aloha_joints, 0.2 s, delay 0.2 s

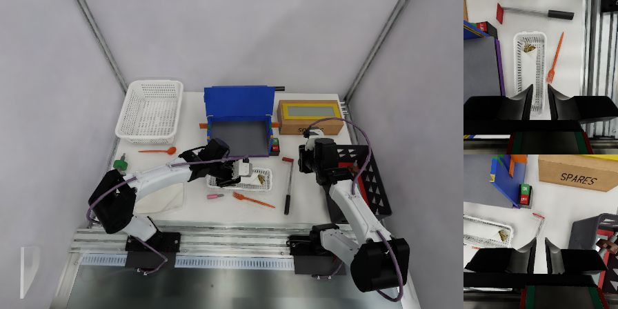R joints 9 58 40 -23 -1 -1, 290 -257 139, 75 14 -65, 18 -98 0, 18. L joints -46 87 56 -22 26 38, 217 4 110, 7 -70 -71, -99 1 -11, 30. Camera -171 2 960, 51 2 -86, 3 -100 0
[-0.809, 1.518, 0.978, -0.386, 0.446, 0.669, 0.36, 0.157, 1.018, 0.695, -0.394, -0.019, -0.012, 0.21]

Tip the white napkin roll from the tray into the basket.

[-0.811, 1.522, 0.964, -0.382, 0.444, 0.666, 0.34, 0.157, 1.017, 0.695, -0.394, -0.019, -0.012, 0.20]
